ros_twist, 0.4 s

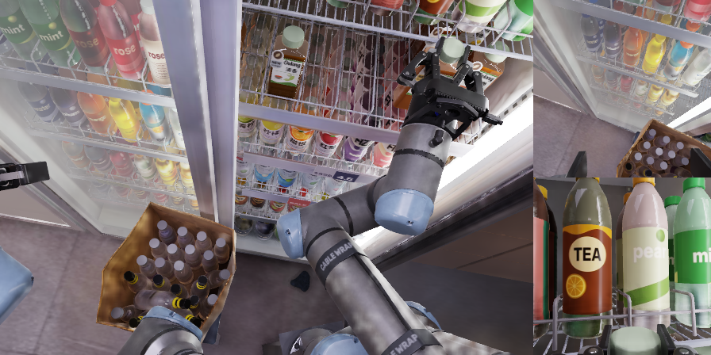R 459 -449 236, 83 -53 15, -54 -84 -2, 41. L 379 278 139, 49 -1 -87, 1 -100 1, 88. Camera 85 -12 695, 38 -16 -91, -19 -98 9

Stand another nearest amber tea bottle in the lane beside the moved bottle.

right_twist: {linear: {x: 0.020, y: 0.055, z: 0.001}, angular: {x: 0.00, y: 0.00, z: 0.00}}
right_gripper: {position: 0.001}
left_twist: {linear: {x: 0.000, y: 0.000, z: 0.000}, angular: {x: 0.00, y: 0.00, z: 0.00}}
left_gripper: {position: 0.088}
